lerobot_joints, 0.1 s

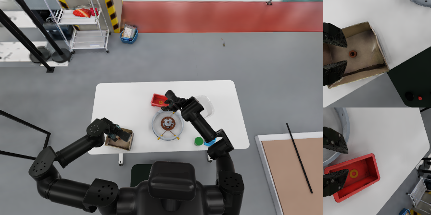R joints -47 -17 44 -82 -12 59 35, 591 -3 94, 36 53 -77, 83 -55 1, 36. L joints -68 77 -89 -121 -13 17 -71, 356 316 94, 0 -1 -100, -87 50 0, 32. Camera 69 41 1227, 41 -2 -91, -2 -100 2
{"right_j1.pos": -47.2, "right_j2.pos": -16.7, "right_j3.pos": 43.6, "right_j4.pos": -82.0, "right_j5.pos": -11.7, "right_j6.pos": 58.6, "right_j7.pos": 34.7, "right_grip.pos": 38, "left_j1.pos": -68.3, "left_j2.pos": 76.5, "left_j3.pos": -88.8, "left_j4.pos": -121.3, "left_j5.pos": -13.2, "left_j6.pos": 16.6, "left_j7.pos": -70.6, "left_grip.pos": 33}

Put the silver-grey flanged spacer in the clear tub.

{"right_j1.pos": -47.2, "right_j2.pos": -21.4, "right_j3.pos": 46.5, "right_j4.pos": -89.9, "right_j5.pos": -14.7, "right_j6.pos": 63.4, "right_j7.pos": 35.2, "right_grip.pos": 39, "left_j1.pos": -68.3, "left_j2.pos": 76.5, "left_j3.pos": -88.8, "left_j4.pos": -121.3, "left_j5.pos": -13.2, "left_j6.pos": 16.6, "left_j7.pos": -70.6, "left_grip.pos": 33}
